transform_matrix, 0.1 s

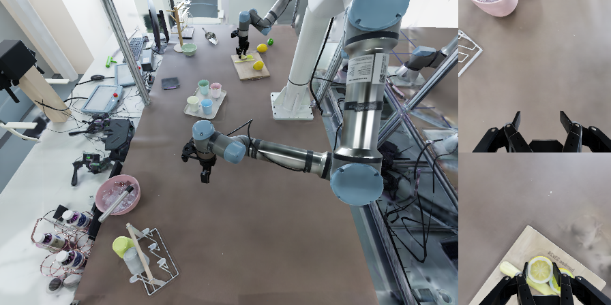R 321 -558 38, 0 0 -100, -65 -76 0, 57. L 498 635 161, 0 0 -100, -18 -98 0, 87. Camera 400 1125 1028, 1 -58 -82, -100 -2 0
right matrix: 0.762 -0.648 0.000 0.321 -0.648 -0.762 0.004 -0.558 -0.003 -0.003 -1.000 0.038; gripper: 0.057
left matrix: 0.983 -0.182 -0.004 0.498 -0.182 -0.983 0.005 0.635 -0.005 -0.004 -1.000 0.161; gripper: 0.087

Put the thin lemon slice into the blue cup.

right matrix: 0.762 -0.647 0.024 0.336 -0.648 -0.761 0.030 -0.520 -0.001 -0.038 -0.999 0.085; gripper: 0.016
left gripper: 0.088
